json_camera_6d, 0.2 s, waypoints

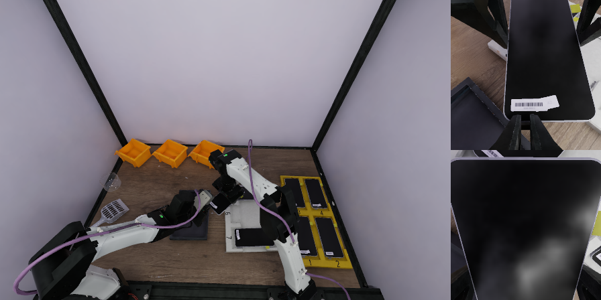R 10 203 848, 0 69 73, 69 53 -50, 76. L -73 237 807, 57 1 82, 69 54 -48, 7. Camera 859, 1 -69 -73
{"right": {"position": [0.010, 0.203, 0.848], "rotation": [0.724, -0.504, 0.471, 0.690, 0.525, -0.498], "gripper": 0.076}, "left": {"position": [-0.073, 0.237, 0.807], "rotation": [0.450, -0.840, -0.303, 0.686, 0.543, -0.485], "gripper": 0.007}}

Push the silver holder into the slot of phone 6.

{"right": {"position": [0.009, 0.204, 0.847], "rotation": [0.724, -0.497, 0.478, 0.690, 0.525, -0.499], "gripper": 0.035}, "left": {"position": [-0.072, 0.236, 0.807], "rotation": [0.443, -0.840, -0.313, 0.686, 0.543, -0.485], "gripper": 0.019}}
